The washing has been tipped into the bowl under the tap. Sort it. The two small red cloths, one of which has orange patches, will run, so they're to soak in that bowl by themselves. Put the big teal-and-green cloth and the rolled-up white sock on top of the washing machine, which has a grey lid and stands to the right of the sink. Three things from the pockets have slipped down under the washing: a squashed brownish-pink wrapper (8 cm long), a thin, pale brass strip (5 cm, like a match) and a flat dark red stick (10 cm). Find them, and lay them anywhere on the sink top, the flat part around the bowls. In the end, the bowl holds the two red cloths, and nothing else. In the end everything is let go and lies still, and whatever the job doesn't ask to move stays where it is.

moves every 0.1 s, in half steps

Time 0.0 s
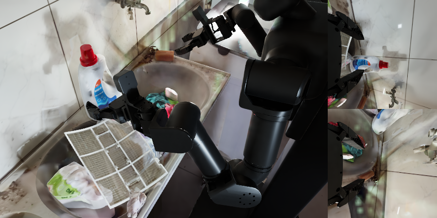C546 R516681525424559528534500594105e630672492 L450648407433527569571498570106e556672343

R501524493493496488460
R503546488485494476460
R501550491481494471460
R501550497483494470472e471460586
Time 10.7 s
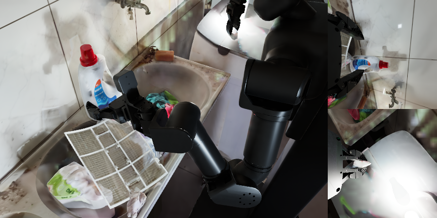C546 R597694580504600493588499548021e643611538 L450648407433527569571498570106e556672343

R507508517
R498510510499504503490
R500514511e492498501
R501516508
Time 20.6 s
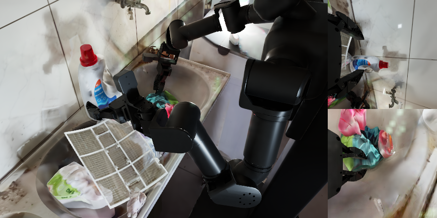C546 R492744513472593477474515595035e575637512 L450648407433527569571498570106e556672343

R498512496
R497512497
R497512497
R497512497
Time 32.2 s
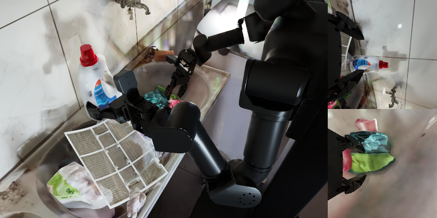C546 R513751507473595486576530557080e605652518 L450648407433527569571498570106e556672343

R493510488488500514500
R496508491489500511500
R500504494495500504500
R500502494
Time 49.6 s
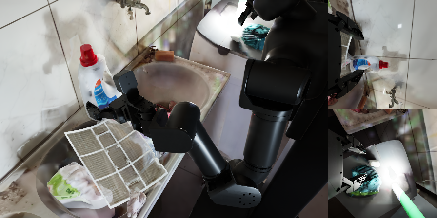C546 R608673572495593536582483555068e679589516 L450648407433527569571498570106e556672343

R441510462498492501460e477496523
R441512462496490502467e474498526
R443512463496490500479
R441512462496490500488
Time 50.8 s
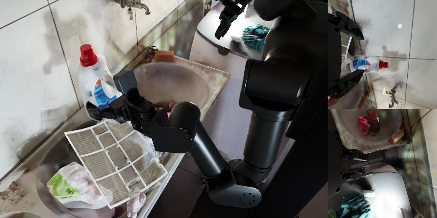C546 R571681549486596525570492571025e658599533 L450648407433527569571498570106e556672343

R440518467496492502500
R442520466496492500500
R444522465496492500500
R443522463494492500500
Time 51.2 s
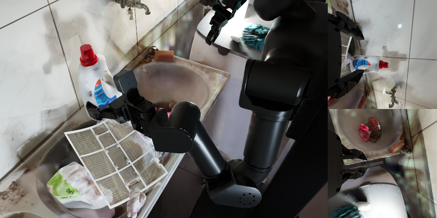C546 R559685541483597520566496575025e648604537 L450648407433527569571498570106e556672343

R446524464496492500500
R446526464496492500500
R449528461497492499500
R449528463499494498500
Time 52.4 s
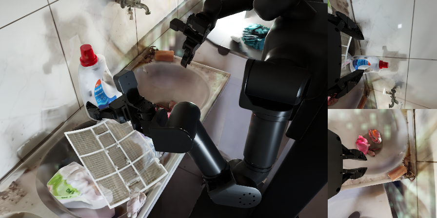C546 R527701516486597520558491581025e611625537 L450648407433527569571498570106e556672343

R460538456504498494500e433514480
R459538454504498494500e432508479
R456534458505498496500
R458536457505500496500
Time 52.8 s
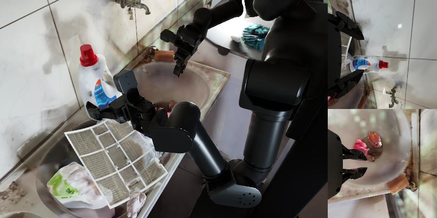C546 R519708506489597522557488581025e598628532 L450648407433527569571498570106e556672343

R461536458505500496500
R460538456504498494500e432504463
R461542458506498493500e429498461
R457540466508498494500
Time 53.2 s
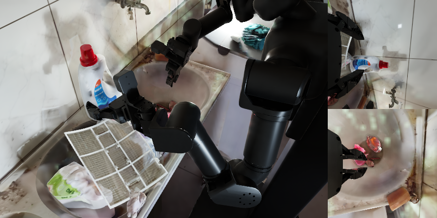C546 R510716497492597525555484582025e585630524 L450648407433527569571498570106e556672343

R463550470507498495500
R466556475504498494500
R477566486504498494500
R481570497
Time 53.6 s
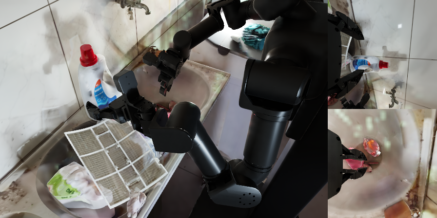C546 R503727493493596527554481582025e575633514 L450648407433527569571498570106e556672343

R494576507e475514463
R499576513e479516465
R500566522505500496500
R503556518
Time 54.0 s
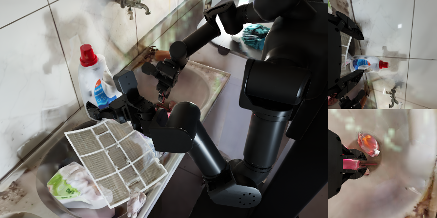C546 R501740494494596528553480582025e572636508 L450648407433527569571498570106e556672343

R504548514
R505530511
R506524508
R503524507
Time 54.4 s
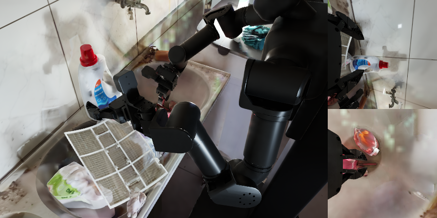C546 R501746496495596528553479582025e570638505 L450648407433527569571498570106e556672343

R505524507
R505520507
R504518505503500497500
R504518505
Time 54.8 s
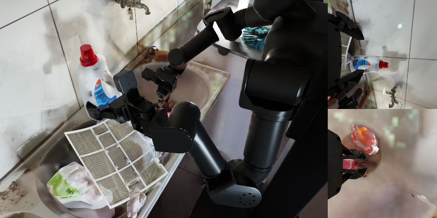C546 R501750497495596529553478582025e569640502 L450648407433527569571498570106e556672343

R502518504
R503518507
R504512505e505514491
R505506502e507512497
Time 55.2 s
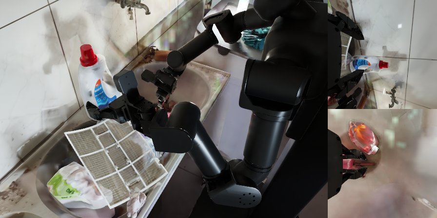C546 R501752498495596529553477582025e569641499 L450648407433527569571498570106e556672343

R506504500
R506502504
R505502507
R504502505
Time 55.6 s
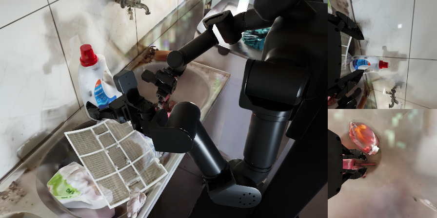C546 R501752497496596529553478582025e569642499 L450648407433527569571498570106e556672343

R503502503
hold
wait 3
R499506503
R500512504
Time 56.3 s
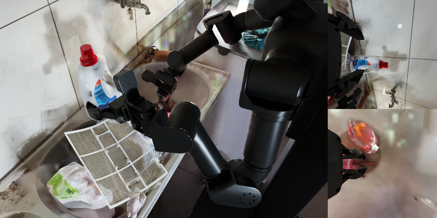C546 R502753499496596529553477581025e569642499 L450648407433527569571498570106e556672343

R500512500
R499512498
R497514499500496500500
R500512500
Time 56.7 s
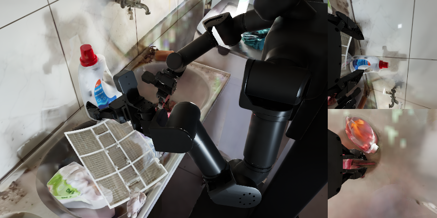C546 R501755499496596529553477582025e568643497 L450648407433527569571498570106e556672343

R500512500
R500514500
R499512498
R500512500
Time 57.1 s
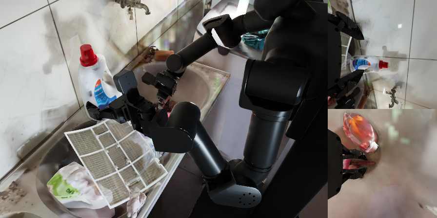C546 R502758500496595529552477582025e568643494 L450648407433527569571498570106e556672343

R498512501
R500512500
R499512498
R499514498500496500500
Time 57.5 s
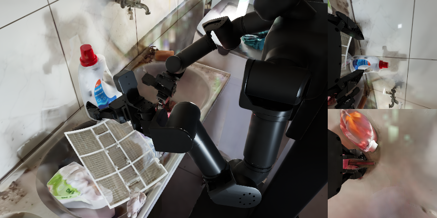C546 R501760501496595529552477582025e567644491 L450648407433527569571498570106e556672343

R500512500
R500508500
R497506499
R498506496
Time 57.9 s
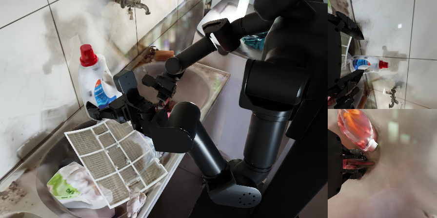C546 R501761501495595530551477583025e566645489 L450648407433527569571498570106e556672343

R499506498
R499508498
R498508496
R498508494
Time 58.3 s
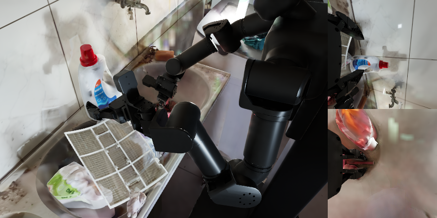C546 R501762502495595530551477583025e566645488 L450648407433527569571498570106e556672343

R500500500500500500500
R500500500
hold
hold
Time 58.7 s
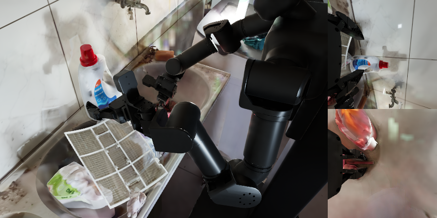C546 R501762502495595530551477583025e566646488 L450648407433527569571498570106e556672343

R499500498500500500475
R499498498500500500475
R498500496500500500483
R498500496500500500491
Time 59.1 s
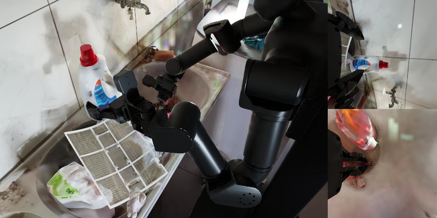C546 R501762502495595530551476583010e566646488 L450648407433527569571498570106e556672343

R499500498500500500491
R497498497498500501491
R497498499
hold
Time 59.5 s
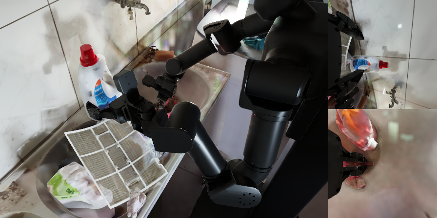C546 R501762502495595530551477583010e567645490 L450648407433527569571498570106e556672343

R501454493
R504408483
R505382487
R512382488497496503491
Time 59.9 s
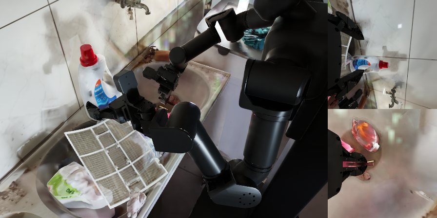C546 R504745500496595530551476583010e574641506 L450648407433527569571498570106e556672343

R532394508493496503491
R545402518486498504491e575474590
R555410533486498504491e583472582
R557414528486498504491
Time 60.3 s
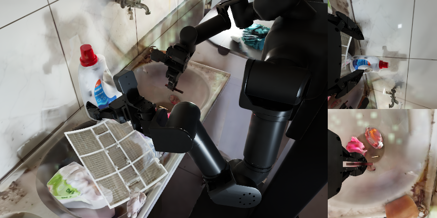C546 R514727504494597522550484585010e588635523 L450648407433527569571498570106e556672343

R559420532490498502491
R555420533490498502491
R552436535490498502491
R547448539491498504491
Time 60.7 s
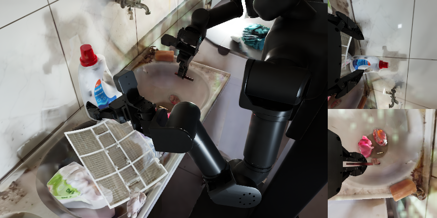C546 R524714509493599515549490587010e601629532 L450648407433527569571498570106e556672343

R547464539493500503491
R548470543494500502491e555458527
R549482544494498500491e553462523
R552488552496498500491
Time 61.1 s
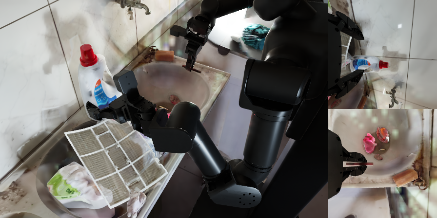C546 R535708518492599509548496588010e613621538 L450648407433527569571498570106e556672343

R552496552496500500491
R550498551494500502491
R528498531
R527508528
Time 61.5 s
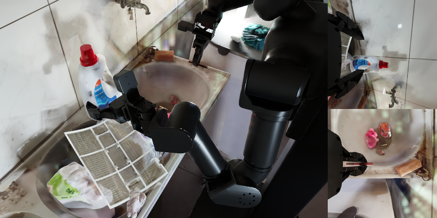C546 R543708526491599506548499588010e622618540 L450648407433527569571498570106e556672343

R528516525496500500491
R532518530
R519520520
R509524507
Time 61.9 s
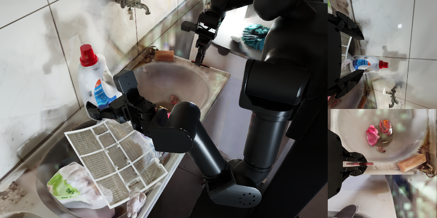C546 R547711531491599505548500588010e625617540 L450648407433527569571498570106e556672343

R505524502
R504520500
R502518499
R503518501
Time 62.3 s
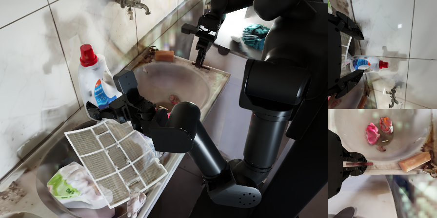C546 R547715531491599505548500588010e625618540 L450648407433527569571498570106e556672343

R502518499
R504516500
R504510498499500498514
R502504499499500498512
